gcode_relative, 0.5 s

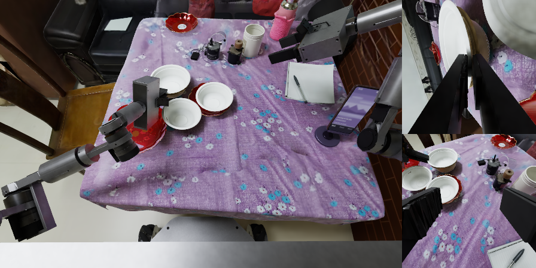R 655 -229 221, 39 64 -66, 85 -53 -2, 72. L 630 141 67, 80 -22 -56, -54 15 -83, 6. Base. Head 0 62. Camera 175 2 602, 47 0 -88, 0 -100 -1

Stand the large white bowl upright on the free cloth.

T1 G91 G1 X-0.2 Y0.3 Z-0.1 A0.0 B0.0 C0.0 S71.7
T2 G91 G1 X0.1 Y2.8 Z80.0 A0.2 B0.0 C0.2 S0.0
M100 (base) 0.3 -0.1 0.0
